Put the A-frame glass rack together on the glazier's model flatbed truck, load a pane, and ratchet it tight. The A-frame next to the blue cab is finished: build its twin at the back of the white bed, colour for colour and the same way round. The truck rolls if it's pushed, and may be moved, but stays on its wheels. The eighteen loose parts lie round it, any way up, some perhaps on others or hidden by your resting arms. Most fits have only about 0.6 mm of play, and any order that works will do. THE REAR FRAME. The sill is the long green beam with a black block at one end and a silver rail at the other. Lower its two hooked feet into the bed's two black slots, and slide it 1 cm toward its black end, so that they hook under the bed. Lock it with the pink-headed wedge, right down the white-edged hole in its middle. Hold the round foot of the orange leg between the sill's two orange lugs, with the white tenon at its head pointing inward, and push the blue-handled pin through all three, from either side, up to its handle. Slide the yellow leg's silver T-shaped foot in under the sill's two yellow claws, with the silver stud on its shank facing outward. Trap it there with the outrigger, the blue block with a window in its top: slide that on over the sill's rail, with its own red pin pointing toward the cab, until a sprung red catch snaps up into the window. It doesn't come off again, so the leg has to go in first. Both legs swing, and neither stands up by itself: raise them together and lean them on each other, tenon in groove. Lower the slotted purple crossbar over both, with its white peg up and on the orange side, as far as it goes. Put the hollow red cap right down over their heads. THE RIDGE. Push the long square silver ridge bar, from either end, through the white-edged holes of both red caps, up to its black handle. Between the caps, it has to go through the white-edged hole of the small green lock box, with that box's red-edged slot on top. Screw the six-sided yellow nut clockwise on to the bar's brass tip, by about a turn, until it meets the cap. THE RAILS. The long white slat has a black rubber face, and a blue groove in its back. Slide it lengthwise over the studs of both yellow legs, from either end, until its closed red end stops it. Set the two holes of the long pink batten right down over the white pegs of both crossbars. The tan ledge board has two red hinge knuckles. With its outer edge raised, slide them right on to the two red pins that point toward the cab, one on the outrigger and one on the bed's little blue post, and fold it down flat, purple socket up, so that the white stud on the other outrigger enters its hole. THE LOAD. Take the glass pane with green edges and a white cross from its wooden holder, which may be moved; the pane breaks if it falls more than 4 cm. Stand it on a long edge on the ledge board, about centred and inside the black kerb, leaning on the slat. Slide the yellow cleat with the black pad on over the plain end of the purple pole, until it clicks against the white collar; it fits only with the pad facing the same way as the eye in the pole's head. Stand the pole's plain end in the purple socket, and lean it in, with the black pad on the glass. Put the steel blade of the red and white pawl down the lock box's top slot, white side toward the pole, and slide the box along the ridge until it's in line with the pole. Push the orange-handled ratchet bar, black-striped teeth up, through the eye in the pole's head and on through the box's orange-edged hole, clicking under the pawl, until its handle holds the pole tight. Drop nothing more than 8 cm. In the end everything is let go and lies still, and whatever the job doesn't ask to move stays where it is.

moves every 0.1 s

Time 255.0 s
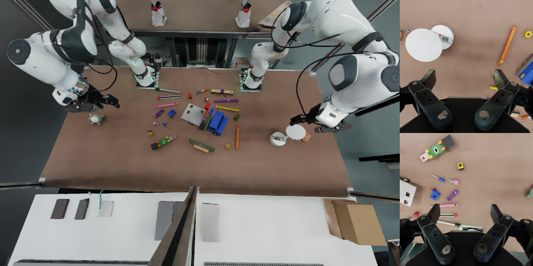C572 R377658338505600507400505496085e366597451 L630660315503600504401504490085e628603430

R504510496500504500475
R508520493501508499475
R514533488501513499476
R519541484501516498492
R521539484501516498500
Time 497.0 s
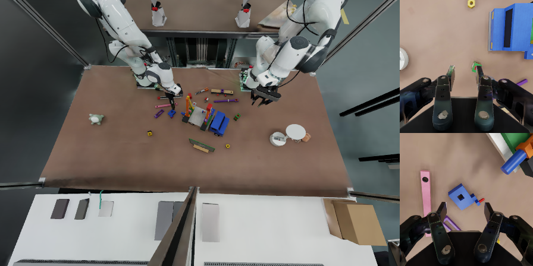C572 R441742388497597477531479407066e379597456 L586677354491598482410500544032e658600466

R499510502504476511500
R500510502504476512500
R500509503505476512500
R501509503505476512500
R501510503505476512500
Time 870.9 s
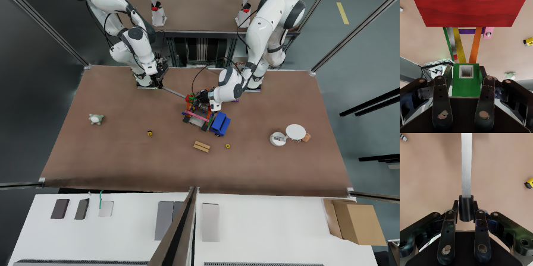C572 R426697404505600494456497410024e346600495 L489697375437572530457500410040e598604443

R510504497
R511506497
R511508497
R510509495
R510509494
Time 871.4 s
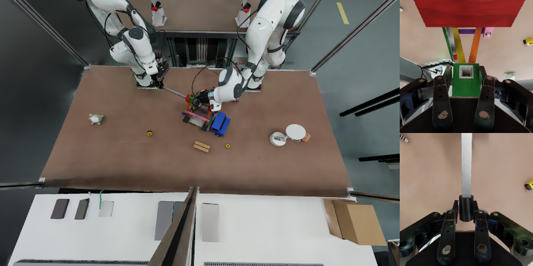C572 R427697404505600495457497410024e347600494 L489697374437572530457500410040e598604443

R510508493
R509508492
R510507494
R510506495
R512506494
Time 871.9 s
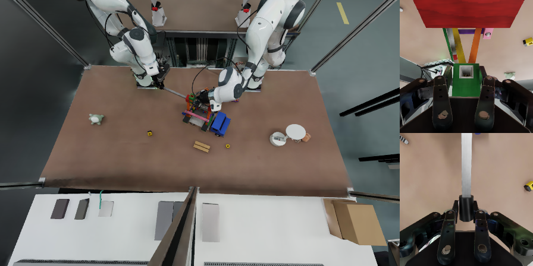C572 R428697403505600495457497410024e348599493 L489697374437572530457500410040e598604443

R514507494
R515507493
R515507493 L499501501
R514507494 L500503502
R514508494 L499503500
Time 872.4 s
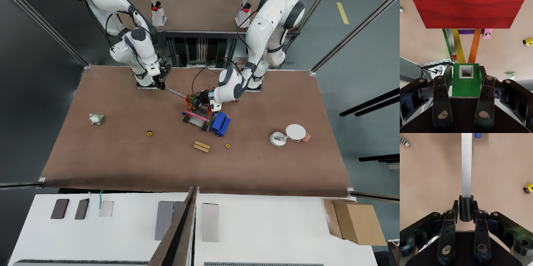C572 R431697401505600495457497410024e350598491 L489697374437572530457500410040e598604443

R513508495 L498502499
R513508495 L498500498
R513508495 L497499498
R513508495 L498498499
R513508495 L498497499
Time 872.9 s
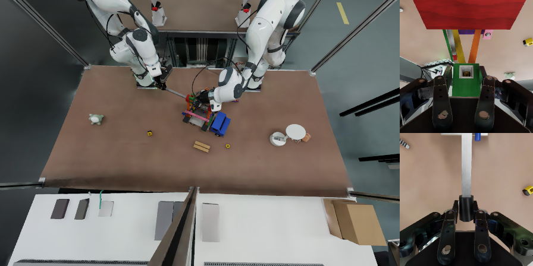C572 R433697400505600495458497409024e351598489 L489697374437572530457500410040e598604443

R513508495 L499497501
R513508495 L500497502
R514508495 L499499503
R515508495 L499500504
R516508495 L498501503
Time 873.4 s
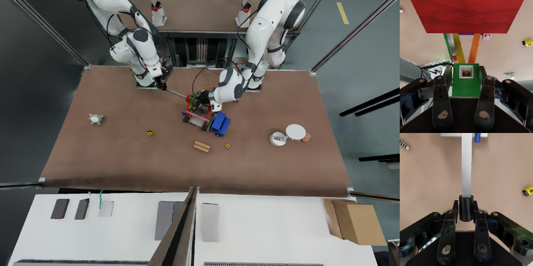C572 R434697400505600495457497410024e352597488 L489697374437572530457500410040e598604443

R516508494 L497502503
R517508494 L496501502
R518508494 L495500501
R519508494 L494499502
R520509493 L494497502
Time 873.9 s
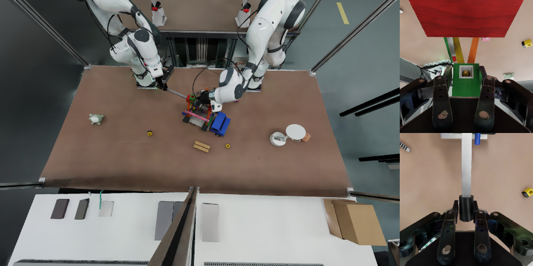C572 R435697399505600495458497409024e353597487 L490697373437572529458500409040e598604443

R518509493 L495496503
R517509493 L495495505
R517509494 L495497505
R518509494 L494499506
R518509494 L494499506
R500500500500500500490 L500500500500500500490
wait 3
R497500501
R494500503
R492500504
R489500505
R486501507
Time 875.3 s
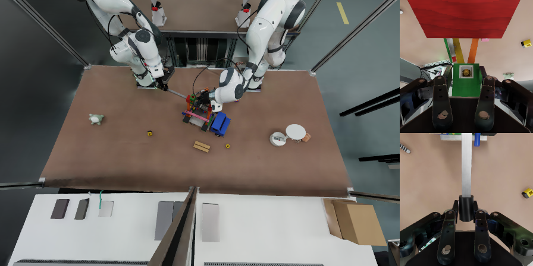C572 R436697398505600495457497410024e354597486 L490697373437572529458500409040e598604443

R486501507
R486501507
R488502506
R490502505
R490502505
